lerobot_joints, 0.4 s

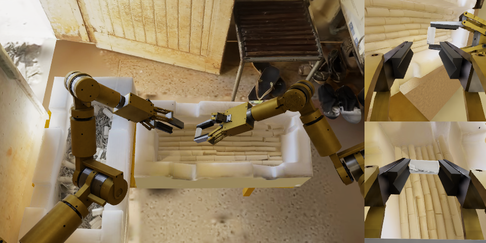R joints -36 69 62 -73 67 86 -37, 507 -28 9, 8 66 -74, 98 -19 -6, 41. L joints 15 108 -107 -66 -21 119 -38, 501 60 67, -1 -71 -71, -2 -71 71, 41. Camera -14 50 1099, 46 -1 -89, 0 -100 1
{"right_j1.pos": -36.4, "right_j2.pos": 68.7, "right_j3.pos": 62.0, "right_j4.pos": -73.4, "right_j5.pos": 67.4, "right_j6.pos": 85.8, "right_j7.pos": -36.7, "right_grip.pos": 45, "left_j1.pos": 14.8, "left_j2.pos": 108.4, "left_j3.pos": -106.7, "left_j4.pos": -65.6, "left_j5.pos": -20.9, "left_j6.pos": 118.8, "left_j7.pos": -37.8, "left_grip.pos": 45}

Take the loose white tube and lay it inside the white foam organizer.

{"right_j1.pos": -37.2, "right_j2.pos": 65.8, "right_j3.pos": 58.6, "right_j4.pos": -87.0, "right_j5.pos": 52.1, "right_j6.pos": 95.5, "right_j7.pos": 5.6, "right_grip.pos": 0, "left_j1.pos": 9.8, "left_j2.pos": 102.0, "left_j3.pos": -105.2, "left_j4.pos": -68.3, "left_j5.pos": -29.2, "left_j6.pos": 126.5, "left_j7.pos": -43.3, "left_grip.pos": 46}
